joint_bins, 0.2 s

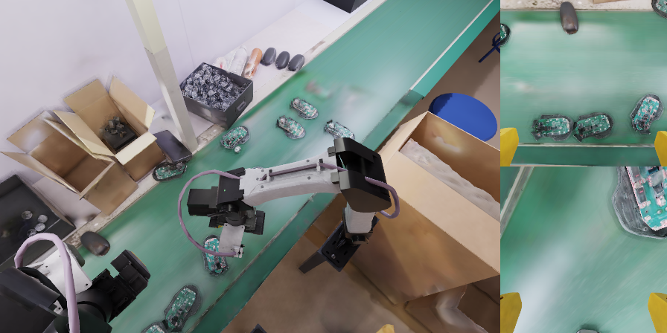R joints 41 106 77 -62 0 -84, 247 -10 80, -2 -1 -100, 81 59 -2, 87. L joints 12 77 98 -84 7 11, 277 269 323, 48 -2 -88, 0 -100 2, 94. Camera 80 115 811, 33 -34 -88, -72 -70 0

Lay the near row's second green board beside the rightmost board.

139 141 146 123 128 117 239 128 128 128 128 128 128 255
